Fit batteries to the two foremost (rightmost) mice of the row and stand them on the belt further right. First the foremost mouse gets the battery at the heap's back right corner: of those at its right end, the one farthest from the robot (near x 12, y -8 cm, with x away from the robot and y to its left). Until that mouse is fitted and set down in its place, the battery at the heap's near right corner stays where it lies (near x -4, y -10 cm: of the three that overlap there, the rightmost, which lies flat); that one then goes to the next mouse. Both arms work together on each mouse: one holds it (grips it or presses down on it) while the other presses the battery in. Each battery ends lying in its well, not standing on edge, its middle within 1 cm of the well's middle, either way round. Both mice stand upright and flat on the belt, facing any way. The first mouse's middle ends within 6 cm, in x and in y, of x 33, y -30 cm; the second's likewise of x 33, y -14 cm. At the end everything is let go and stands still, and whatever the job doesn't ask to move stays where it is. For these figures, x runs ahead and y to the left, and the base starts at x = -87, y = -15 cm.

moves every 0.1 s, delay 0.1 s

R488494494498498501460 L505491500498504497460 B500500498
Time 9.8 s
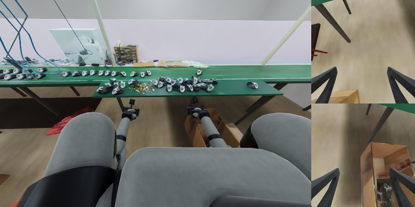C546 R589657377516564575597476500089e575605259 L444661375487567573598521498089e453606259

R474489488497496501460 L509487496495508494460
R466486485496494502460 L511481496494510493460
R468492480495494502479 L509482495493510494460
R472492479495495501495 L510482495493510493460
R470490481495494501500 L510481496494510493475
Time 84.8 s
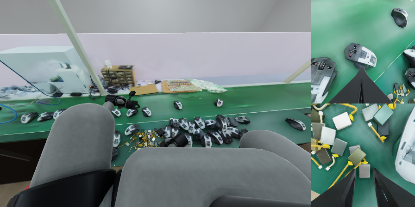C546 R520661304481595525580500560027e578605233 L471635373558570542580460456000e436583271

R501499498500500499489
R501499498500500500494
R501499499500500500494
R501500499500500499494
R501501499500500499504
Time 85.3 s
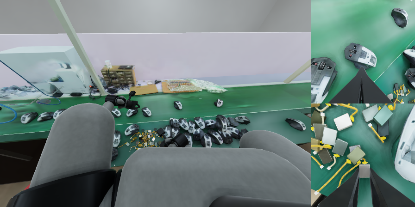C546 R520660304480595525580501560018e578605232 L471635373558570542580460456000e436583271

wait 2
R504497499
R507494499
R506481498501496501500
R505470499503493502500
R497468511503494502500
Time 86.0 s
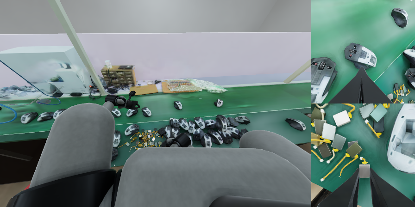C546 R523656303480594526579499561018e580604233 L471635373558570542580460456000e436583271

R488474521502496503500
R488484519501498503500
R485490522500499503500
R482496525498500503500
R478493535499501504500
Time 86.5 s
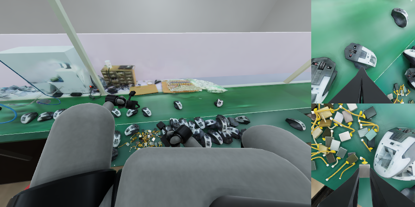C546 R519648310477594526576501565018e580604242 L471635373558570542580460456000e436583271

R481489540501502503500
R481491539
R481491538500501502500
R481492537500501503500
R481491539501502503500
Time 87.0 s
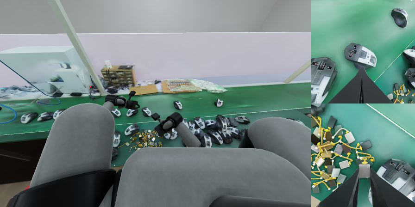C546 R511647326474593525577504564018e572604258 L471635373558570542580460456000e436583271

R479492537501501503500
R477492537502500504500 L503503501
R479493538503499504500 L505507501
R480495538503499504500 L508509502500499500500
R481495539504499503500e486486526 L508507503
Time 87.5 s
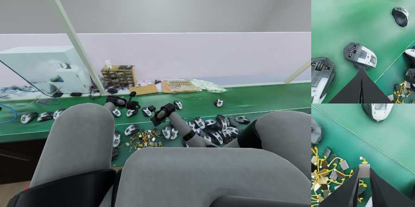C546 R503646343472592526577505564018e565600272 L473637373559570542580459456000e437584271

R480494539504498503500 L507508503500498500500
R480494535503498503500 L506508502
R486493525503499503500 L504505502
R488493520503499503500 L503504502500498500500
R488496518502499503500 L502504502
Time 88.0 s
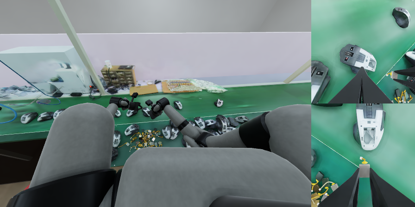C546 R497646358469590530576504565018e560593283 L476639374558569543580459457000e439586272

R489497518 L503504502
R489494517 L501504500
R489493513 L501504500
R491494511 L501503500
R492495510502499502500 L502504500
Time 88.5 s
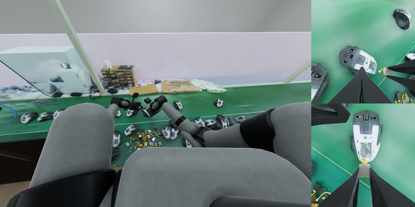C546 R494646364469590531575504566018e556590287 L477640375558569543581459458000e441586273

R493496510 L501503500
R492496509 L501503500
R492495509 L501502501500499501500
R493494507 L500503500
R494495504
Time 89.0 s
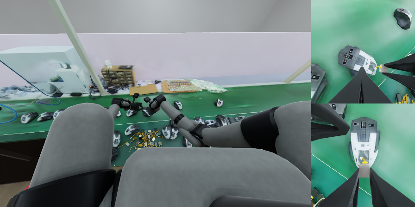C546 R492646368468589532575503566018e555587289 L478641375558569544581459458000e441587273

R495496502 L499502499
R495496502
R496496502 L499502499
R495496502
R497496502
R498498501
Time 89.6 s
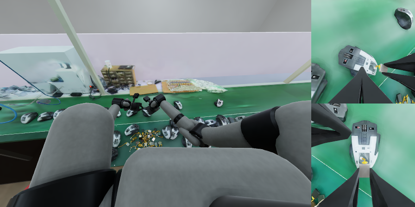C546 R491646368467589532575504566018e554587290 L478642375557569544581459458000e442587273

hold
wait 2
R499504501 L503505504
R497507502500500501500 L505509506
R498506501 L506507506
R498505502 L505500508
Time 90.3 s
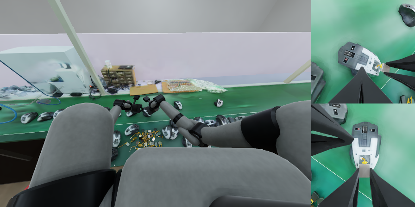C546 R490647369466588532575504566018e553587290 L478647375556570543582459460000e443588274

R498505502 L504499508502501500500
R498506502500501500500 L505502505
R498503502 L505500503
R498502502 L504502500
R498502502 L505504499
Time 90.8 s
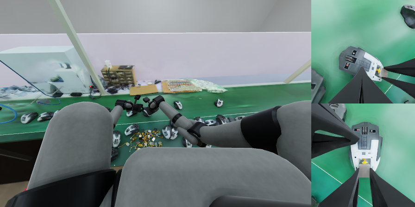C546 R489650370466588532575505566018e552586291 L479648378556570544582460459000e445587275

R498502503 L505506499
R499500502 L505506497
R499498502 L504505496
L503505496
L503505496
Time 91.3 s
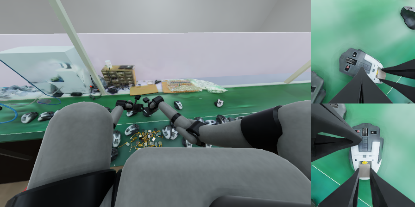C546 R489651370466588533575504565018e551585291 L479648379556569546582461458000e445588276

L503505496
L503505495
L503504496
L503505495
L503505495
R500500500500500501514 L503505495
R500500500500500501507 L503505496
R501500499 L503504496
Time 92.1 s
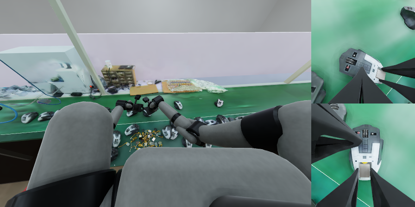C546 R489650371466588533575505566023e551585291 L479648379556569545582461458000e445588276

L503505495
L503505495
L503504495
L503504495
L503504496
L503504496
L503504496
L503505495
L503504495
L503505495
L503505495
L503505495
R499501502500500499476 L503504496
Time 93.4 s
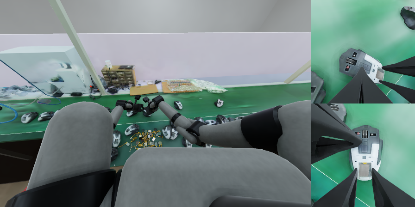C546 R489650371466588533575505566025e551585291 L479648379556569545582461458000e445588276

R497502503500500500476 L503504496
R497504503500500500489 L503505495
R496502504 L503505495
R497502502 L503505495
R499503500 L503504495
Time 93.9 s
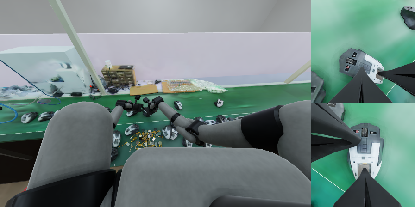C546 R489652371466588533575505565000e550585292 L479648379556569545582461458000e445588276

R501504498 L503505495
R502505497 L503505495
R501505496 L503505495
R502504497 L503505495
R502504498 L503505495
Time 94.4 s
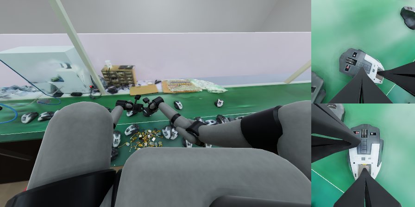C546 R488652371465588534575505565000e550585291 L479648379556569545582461458000e445588276

R502504498 L503505495
R502504498 L503505495
R502504498 L503504495
R502504498 L503505495
R501504498 L503505495
R501504498 L503504495
R501488498 L498489493
R501473498 L493474491
R501477500 L492479494
R499488503 L490490500
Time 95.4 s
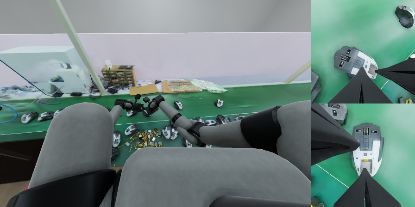C546 R489648370465588532575506565000e552586291 L480643376557569544581460457000e443587274

R501497502 L497498499
R501497501
R501497501
R501498501
R500498501
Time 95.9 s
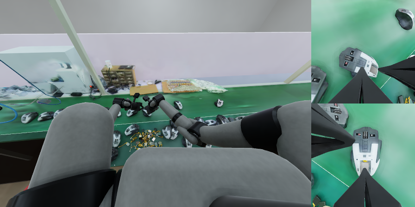C546 R489647370465588533575506565000e552586291 L478642377557569544581460458000e442587273

R499498501
R499498501
R499498501
R499498500
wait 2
R498499502502500500540 L491492492500501500540
R498500504503501500540 L481485483500501500540
R498499504503501500540 L477485482500500500537
R497499505503501500540 L477488480500500500516
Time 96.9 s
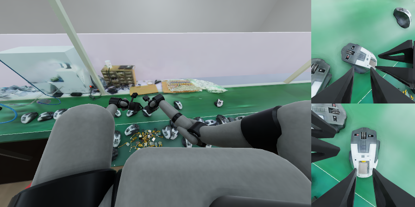C546 R489647371466588535576504565034e552586291 L473638373557569544581460458034e438586270

R495499505503501500540 L479487477
R495499505503501500535 L480488479
R494502506503501501519 L488494488
R494506508504501501507 L499500494
R492510508504500501500 L503501498
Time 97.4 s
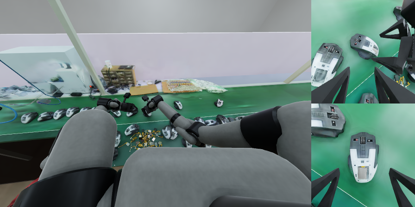C546 R487647373467586539576500564088e550586291 L464633366556570545582461458043e431584262

R493512508503500502500 L503500499
R494509507 L503499499
R494506506 L503499499
R492503506501500502500 L502499500
R492501506502500503500 L501500500
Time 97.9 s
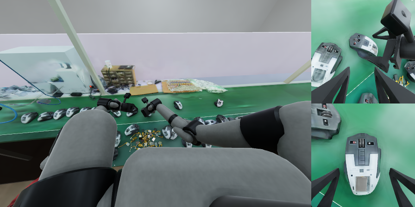C546 R486654376467585542577498564089e547584292 L464633365557570544582461458043e431584262

R493502505502499503500
R495504504
R495505503
R494501505
R493497504
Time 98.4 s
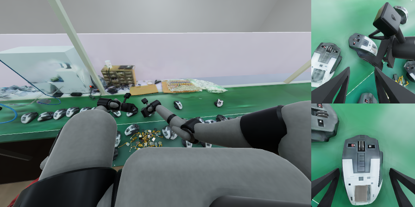C546 R485657377466584543577498564089e544582293 L464633365557569544581460458043e431584262

R495495502
R497496502
R498498501
hold
R499498501
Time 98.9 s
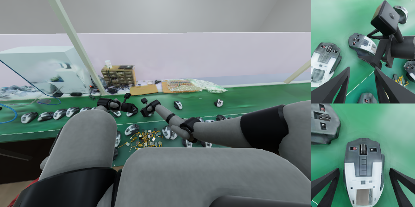C546 R483657378465583543577499564089e543582293 L465633365557569544581460458043e431584262

R499498501
hold
R500499501501500500467
R500499501500500500467
R500500500500500500479
R500499500500500500485
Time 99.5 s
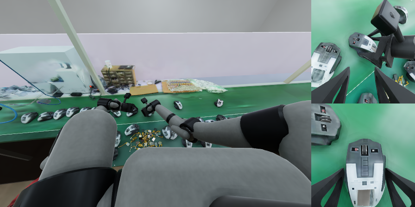C546 R483657378465583543577499564072e543582293 L465633365557569544581460458043e431584262

R499499500500500500485
R500500499500500500485
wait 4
R502490500
R502480500
R514480507500502500490
R530488513500503499490
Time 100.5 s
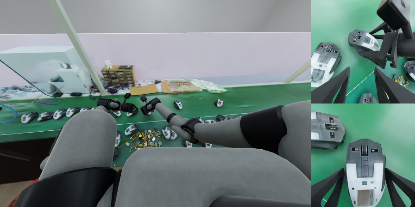C546 R482650378463582543576501564072e545583293 L465633365557569544581460458043e431584262

R527497509500503498490
R528501510
R529502512499502500490
R534499517500503500490
R538499519500504499490
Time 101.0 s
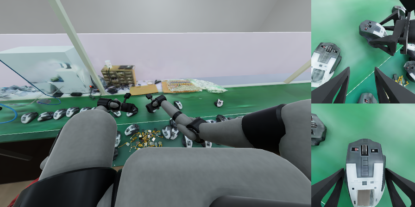C546 R496649384466583545579499561072e552583294 L465633365557569544581460458043e431584262

R534499517500503500490
R534498518
R535501517500503500490
R532503514500503500490
R525502511500502500490
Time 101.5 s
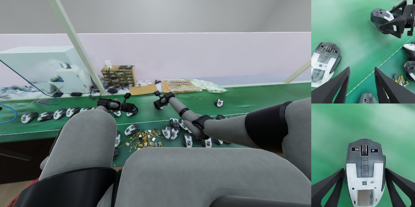C546 R512649392468583547583500556072e557580296 L465633365557569544581460458043e431584262

R520501509
R513500507500501499490
R508505504
R505508503
R503509502
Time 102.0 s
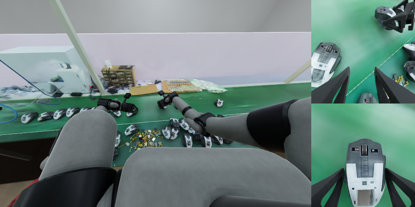C546 R520651395471583547584499554072e559578298 L465633365557569544581460458043e431584262

R499505503
R498502503
R497503502
R498505502
R497505501
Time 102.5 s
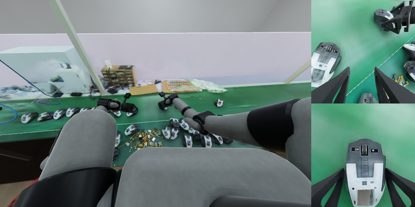C546 R521655396471583547584498554072e557577299 L465633365557569544581460458043e431584262

R496501501
R496497501
R496497501
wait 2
R497498500
R497498500
hold
R500500500500500501517
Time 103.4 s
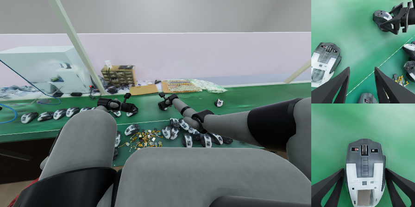C546 R521656396471583547584499554072e556576300 L465633365557569544581460458043e431584262

R500500500500500501517
R500499500500500500514
hold
hold
hold
